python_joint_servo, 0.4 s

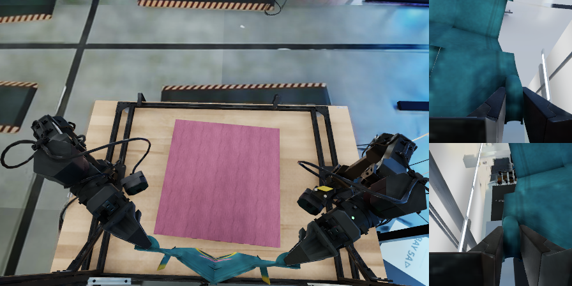R joints 45 92 117 -23 15 94, -297 -101 573, -51 86 4, -9 -1 -100, 12. L joints -42 82 109 -25 -3 -94, -276 142 572, -64 -77 2, 8 -3 100, 12. Camera -304 27 1034, 43 0 -90, 2 -100 0
right.servo_j([0.787, 1.603, 2.035, -0.395, 0.254, 1.643])
right.gripper.move(0.012)
left.servo_j([-0.729, 1.427, 1.899, -0.439, -0.054, -1.646])
left.gripper.move(0.012)

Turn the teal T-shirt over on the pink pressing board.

right.gripper.move(0.000)
left.gripper.move(0.000)
